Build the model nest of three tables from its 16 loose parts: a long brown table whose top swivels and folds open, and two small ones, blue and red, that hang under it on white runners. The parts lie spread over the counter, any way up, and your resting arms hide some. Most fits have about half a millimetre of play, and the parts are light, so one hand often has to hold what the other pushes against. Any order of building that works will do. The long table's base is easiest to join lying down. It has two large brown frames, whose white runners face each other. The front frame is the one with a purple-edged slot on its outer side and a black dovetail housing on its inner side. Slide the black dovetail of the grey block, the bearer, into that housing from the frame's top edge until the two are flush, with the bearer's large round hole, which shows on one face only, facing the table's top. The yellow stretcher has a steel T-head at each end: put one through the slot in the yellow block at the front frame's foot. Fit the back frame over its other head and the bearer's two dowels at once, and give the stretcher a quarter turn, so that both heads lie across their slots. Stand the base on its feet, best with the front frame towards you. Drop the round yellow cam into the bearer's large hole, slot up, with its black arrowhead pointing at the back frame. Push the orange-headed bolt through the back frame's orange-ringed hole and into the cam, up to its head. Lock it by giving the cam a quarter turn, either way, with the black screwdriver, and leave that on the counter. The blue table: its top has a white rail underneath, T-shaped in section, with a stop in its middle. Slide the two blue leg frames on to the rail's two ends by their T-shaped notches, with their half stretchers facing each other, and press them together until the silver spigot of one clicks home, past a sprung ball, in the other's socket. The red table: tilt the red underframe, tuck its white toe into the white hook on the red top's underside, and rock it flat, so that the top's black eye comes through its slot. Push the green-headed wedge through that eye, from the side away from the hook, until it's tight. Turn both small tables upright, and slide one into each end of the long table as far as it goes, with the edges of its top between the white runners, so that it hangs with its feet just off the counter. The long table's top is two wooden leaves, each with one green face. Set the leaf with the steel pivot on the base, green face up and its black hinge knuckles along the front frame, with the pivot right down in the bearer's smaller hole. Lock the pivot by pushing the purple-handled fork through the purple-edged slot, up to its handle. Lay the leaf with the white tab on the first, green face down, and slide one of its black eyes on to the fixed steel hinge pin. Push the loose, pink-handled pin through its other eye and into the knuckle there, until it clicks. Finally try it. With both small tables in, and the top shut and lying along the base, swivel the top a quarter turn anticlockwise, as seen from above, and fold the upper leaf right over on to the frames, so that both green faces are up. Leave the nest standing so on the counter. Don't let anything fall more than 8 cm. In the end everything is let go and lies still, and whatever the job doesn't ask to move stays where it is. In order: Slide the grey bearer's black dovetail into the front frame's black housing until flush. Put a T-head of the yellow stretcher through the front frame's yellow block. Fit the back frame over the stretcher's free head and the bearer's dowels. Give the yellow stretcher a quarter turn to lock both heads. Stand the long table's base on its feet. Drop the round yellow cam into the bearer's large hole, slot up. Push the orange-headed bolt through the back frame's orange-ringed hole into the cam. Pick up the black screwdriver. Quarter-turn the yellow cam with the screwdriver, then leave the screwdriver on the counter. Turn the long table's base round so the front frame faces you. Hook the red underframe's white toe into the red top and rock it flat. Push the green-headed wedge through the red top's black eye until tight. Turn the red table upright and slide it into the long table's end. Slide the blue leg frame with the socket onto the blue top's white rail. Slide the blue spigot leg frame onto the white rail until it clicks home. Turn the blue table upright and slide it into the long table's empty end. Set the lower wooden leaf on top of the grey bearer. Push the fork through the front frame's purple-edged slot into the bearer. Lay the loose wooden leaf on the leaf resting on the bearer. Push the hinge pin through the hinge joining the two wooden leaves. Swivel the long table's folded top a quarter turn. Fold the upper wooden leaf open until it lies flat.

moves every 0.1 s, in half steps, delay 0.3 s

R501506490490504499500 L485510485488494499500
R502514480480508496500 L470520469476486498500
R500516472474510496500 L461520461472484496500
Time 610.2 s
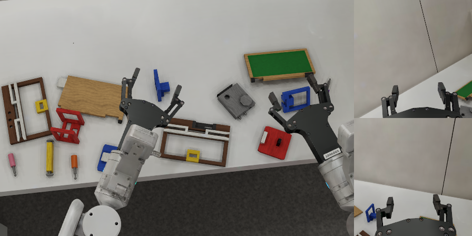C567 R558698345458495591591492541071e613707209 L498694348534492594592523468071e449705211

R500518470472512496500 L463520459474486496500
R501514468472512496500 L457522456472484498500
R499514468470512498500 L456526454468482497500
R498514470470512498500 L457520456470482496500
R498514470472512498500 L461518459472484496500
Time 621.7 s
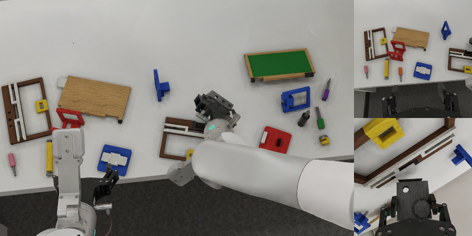C567 R527749359505572569417465543058e581656276 L466714313494571571600500509071e424689206

R488502497497486482490 L532544525500522500467
R492500501498486476490 L536548531500526500479
R490496503502488480490 L528544526500522500492
R484502499502486480490e483520491 L528540528502520500500
R486510497498484476490e481530486 L534548529502524498500
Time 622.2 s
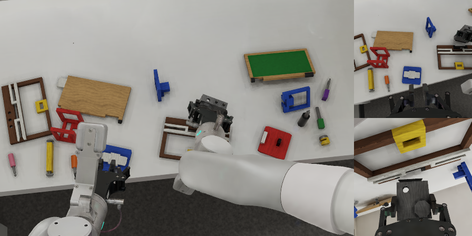C567 R525750358510571569406484530058e575656276 L475723320508571570599500489011e424688209

R487518491495490482490 L532544527500522498500
R490508495499496492490 L530542527502522500500
R496500502 L537544533504526500500
R502496504 L532542527502522500500
R500496502e510512499 L530540529504520498500
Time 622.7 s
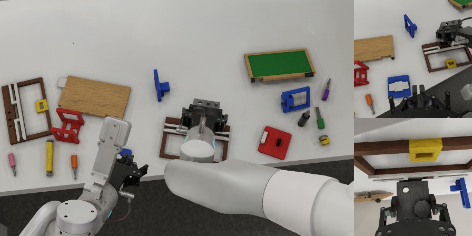C567 R522752357515570570402501519058e569660273 L483735327524570568595499468004e425686216

R498496502e512514499 L532542531504522498500
R502504496 L530542527504520500500
R502498502 L517522517504512500500
R500494506 L513518513502510498500
R500496504 L513518515502512498500
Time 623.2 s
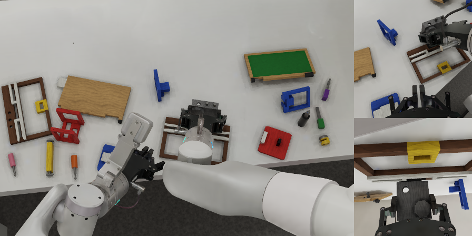C567 R522753357515570570402502519058e569662273 L492746334538567563586499449004e429686224

L513518515502510500500
Re510516497 L511514513504508500500
Re510516497 L511510509504508500500
R502506494 L507510509502506500500
L505508508502504500500
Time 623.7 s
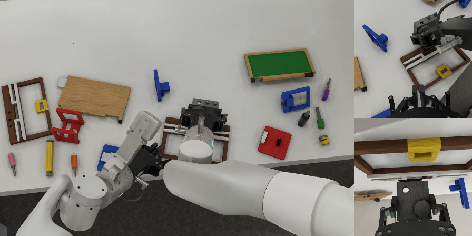C567 R522752358515569571402502519058e570662273 L496751337545566560580500441004e432687229

R500496504 L505510508502506500500
R500496504 L507510507502506498500
L503504506
Re508514497
Re508512497
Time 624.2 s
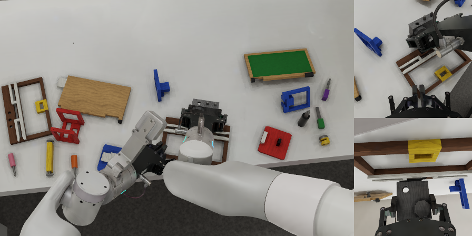C567 R522752357515569570402502519058e571664272 L499754339548565559577500436004e435687232

R502508496
hold
R498496502
R498496502
hold
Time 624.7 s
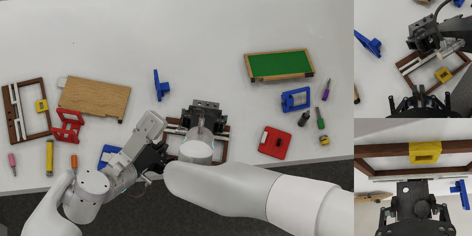C567 R522753357515570570402502519058e572665272 L499755339549564559577500436004e435687233

hold
hold
hold
hold
hold
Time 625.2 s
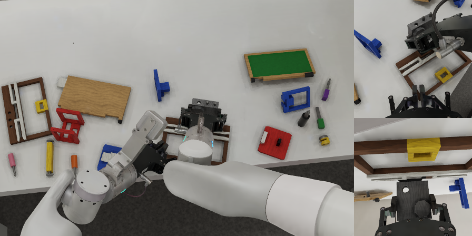C567 R522752357515569570402502519058e572665272 L499755339549564559577500436004e435687233

L500512502
L500520502
L504516500
L506514498
L506516498
L504518496
L504514496
L504514496
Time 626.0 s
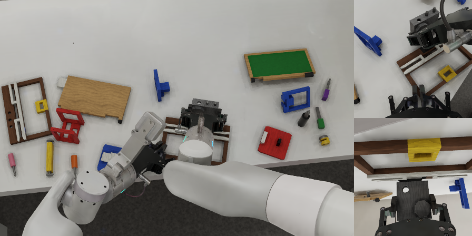C567 R522752357515569570402502519058e572665272 L498758340549564559577500436004e437688233

L506512498
L504514496
L504510496
L502510494
L502510494
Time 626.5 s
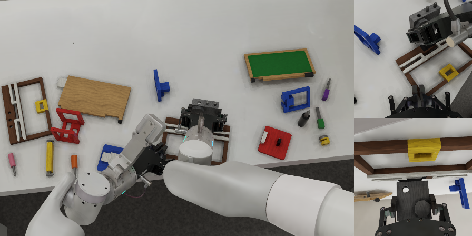C567 R522752357515569570402502519058e572665272 L499760340549564559577500436004e438688234

L502510494
L502510494
L502510494
L502510494
L500510494
R498502496 L500510494
R499506490500500504490 L500510494
R499504490 L500510494
R500502494 L500510494
R498498496 L500510494
R498498498 L500510494
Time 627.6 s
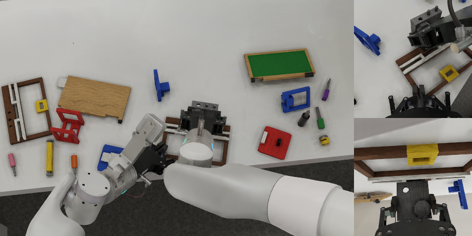C567 R522753356514570570402501519058e572666272 L499760341549563560577500436004e438688234

R498498498e508512497 L500510494
Re508512497 L500510494
R500506494 L500510494
R500500496 L500510494
L501510492
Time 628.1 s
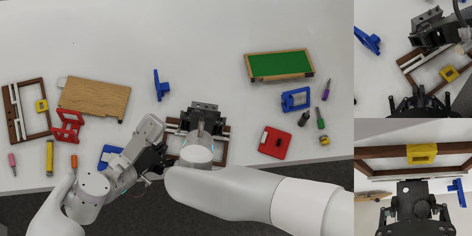C567 R522752355514569571402501519058e574666272 L499760341549563560577500436004e438689234

R498500498 L500510494
R496500498 L500510494
R498500496 L500510494
R497500492 L500510494
R495500490e510512497 L500510494
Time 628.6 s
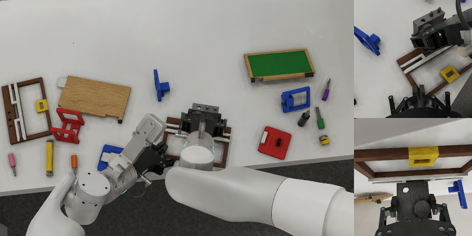C567 R522753355514570570402501519058e575667272 L499760341549563560577500436004e438689234

R493500487e510512497 L500510494
R497506484 L500510494
R495506482 L500510494
R491504483 L500510494
R491504487 L500510494
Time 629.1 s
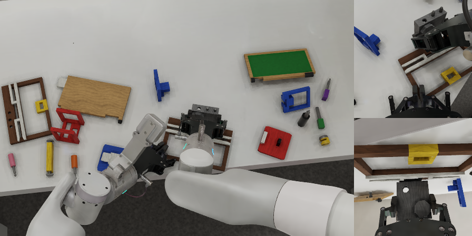C567 R522752353515569571402501519058e576668272 L499760341550563560577500436004e438689234

R491504489 L500510494
R500500500500500500490 L500510494
L500510494
L500510494
L500510494
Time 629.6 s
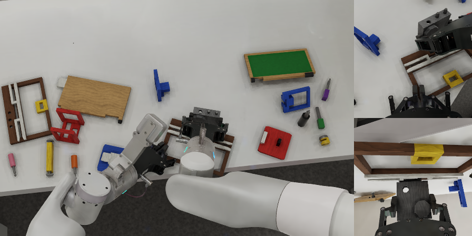C567 R523752352515569571402501520058e577668272 L499760341550563559577500436004e438689234

R504502498500508500490 L500510494
R508504499500516500490 L500510494
R510504501500520502490 L500510494
R510504501498520502490 L500510494
R506502500500512500490 L500510494
L500510494
L500510494
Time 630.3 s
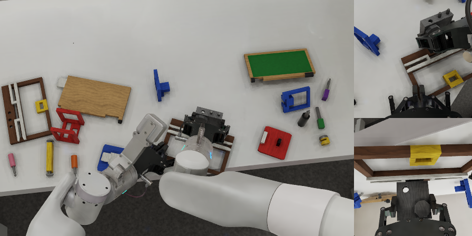C567 R524753352522570568405501530058e573669271 L499760341550563559577500436004e438689234

R504498502 L500510494
R504498502 L500510494
R504500502 L500510494
L500510494
L500510494
L500510494
L500510494
L500510494
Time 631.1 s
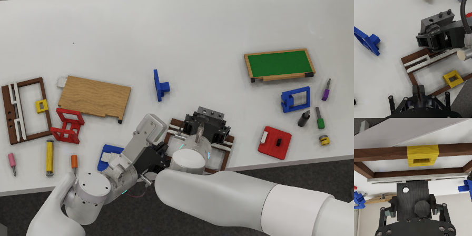C567 R525753352525569568406501534058e571670270 L499760341550563559577500436004e438689234

R502498500 L500510494
R500498496 L500510494
R497498492 L500510494
R497498494 L500510494
L500510494
L500510494
R500496498 L500510494
R498496498 L500510494
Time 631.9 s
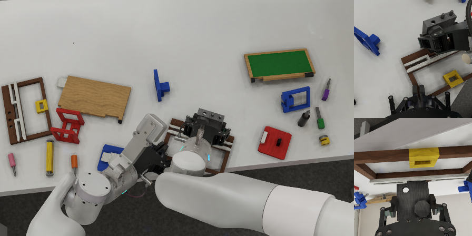C567 R525753351525570568406501534058e572670270 L499760341550563559577500436004e438689234

R496498500 L500510494
L500510494
R496502498 L500510494
R498502496 L500510494
R500502496 L500510494
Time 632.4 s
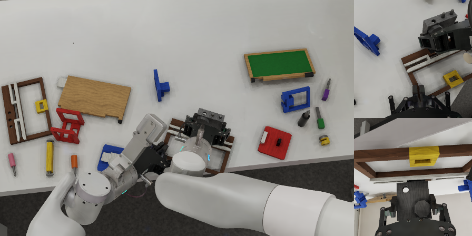C567 R525752351525569568406501534058e572670270 L499760341550563559577500436004e438689234

R500502496 L500510494
R500500496 L500510494
R498500496 L500510494
R498500496 L498510494
R497500492 L498510494
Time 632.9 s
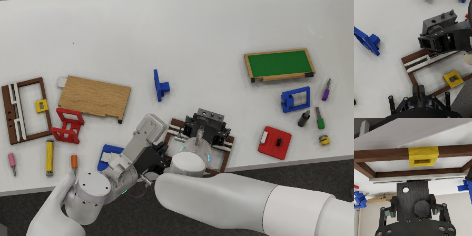C567 R525752350525569568406500534058e572670270 L499760341550563559577500436004e438689234

R495500488 L498510494
R491500487 L498510494
R491502487 L498510494
R489500485 L498510494
R487500483 L498510494
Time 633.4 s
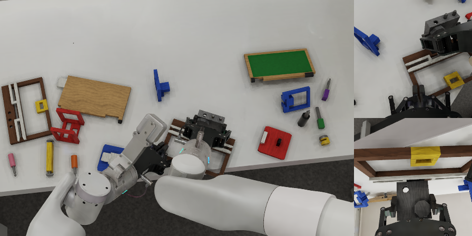C567 R525752349525569568406501534058e573670270 L499760341550563559577500436004e438689234

R485502489 L498510494
R500500500500500500490 L498510494
L498510494
L498510494
L498510494
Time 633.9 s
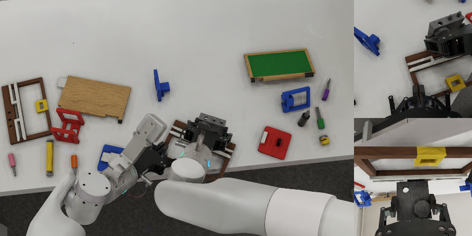C567 R525752348526569568406501535058e573670270 L499760341550563559577500436004e438689234

R502502504500510502490 L498510494
R505504508498520504490 L498510494
R504504504498516502490 L498510494
L498510494
L498510494
L498510494
L498510494
L498510494
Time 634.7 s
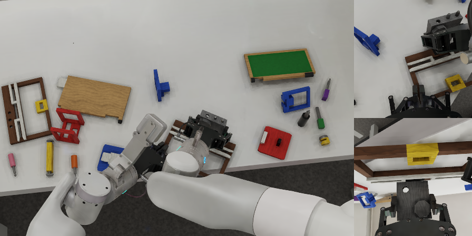C567 R526753349531569565410500543058e568671269 L499760341550563559577500436004e438689234

L498510494
L498510494
L498510494
R500498498 L498510494
L498510494
R498498496 L498510494
R498498496 L498510494
R498498496 L498510494
R500498496 L498510494
R498496498 L498510494
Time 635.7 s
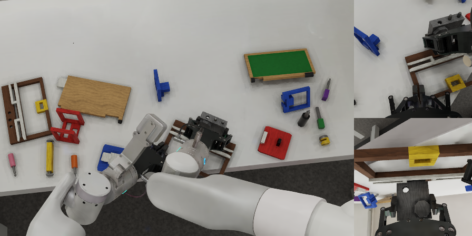C567 R526753348532570564410501544058e568671269 L499760341550563559577500436004e438689234

R498496500 L498510494
R496498500 L498510494
L498510494
R498500498 L498510494
R498502498 L498510494
R500500498 L498510494
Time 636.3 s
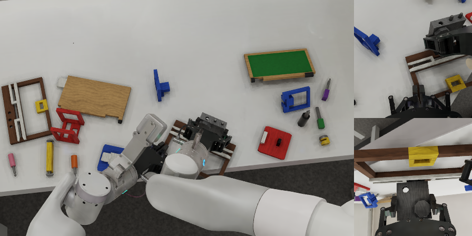C567 R526752347532570564410501544058e569671269 L499760341550563559577500436004e438689234

R500500496 L498510494
R498498496 L498510494
R498498498 L498510494
R496498500 L498510494
R494500500 L498510494
R496500498 L498510494
R498502498e500492504 L498510494
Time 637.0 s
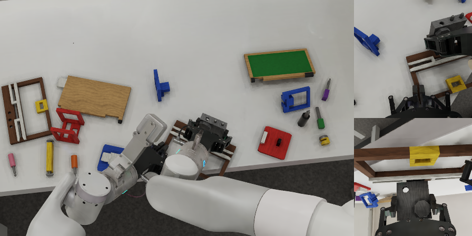C567 R526752347532570564410501544058e569670269 L499760341550563559577500436004e438689234

L498510494
R498500498 L498510494
R497500492 L498510494
R493500487 L498510494
R491500487 L498510494
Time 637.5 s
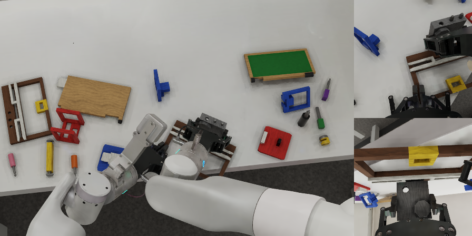C567 R526752347532569564410501544058e568670269 L499760341550563559577500436004e438689234

R489500487 L498510494
R487500487 L498510494
R485500485 L498510494
R500500500500500500490 L498510494
R500500500 L498510494
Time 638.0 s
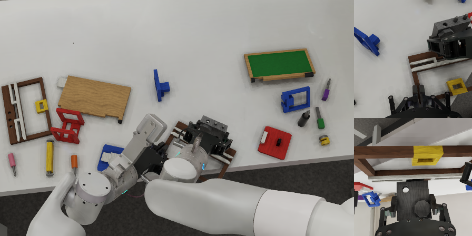C567 R526752345533569564411501545058e569670269 L499760341550563559577500436004e438689234

L498510494
L498510494
L498510494
L498510494
R502500500500506500490 L498510494
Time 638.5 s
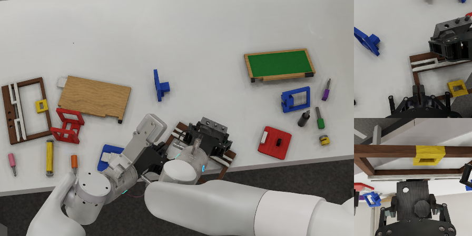C567 R526752345533569564411501545058e569670269 L499760341550563559577500436004e438689234

R506502500500512502490 L498510494
R508502503500516502490 L498510494
R508502503500516500490 L498510494
R504508496498510500490 L498510494
R503516488496506502490 L498510494
R502510496 L498510494
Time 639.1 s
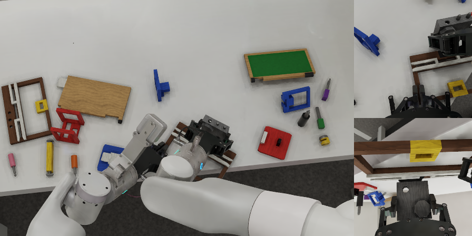C567 R527751346537569562414500551058e567671268 L499760341550563559577500436004e438689234

R502504500e500492504 L498510494
Re500490506 L498510494
Re500490506 L498510494
Re500490506 L498510494
Re500488506 L498510494
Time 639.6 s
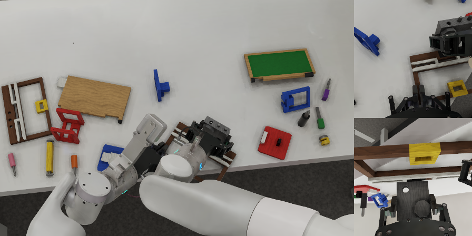C567 R527753345539570560416500554058e567676265 L499760341550563559577500436004e438689234

Re500488506 L498510494
Re499488508 L498510494
L498510494
R498500498 L498510494
R497500494 L498510494
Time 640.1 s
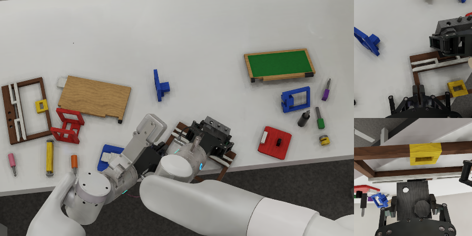C567 R528753345539570560416500554058e566676265 L499760341550563559577500436004e438689234

R495500494 L498510494
R494498496 L498510494
R496498496 L498510494
R496500498 L498510494
L498510494
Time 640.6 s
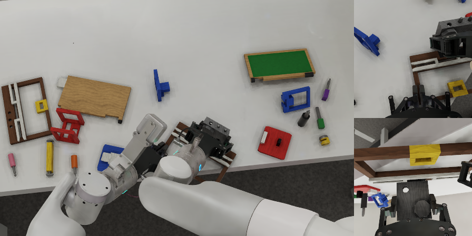C567 R527752344539570560416500554058e567677265 L499760341550563559577500436004e438689234

L498510494
R498500500 L498510494
R498500498 L498510494
L498510494
R500500498 L498510494
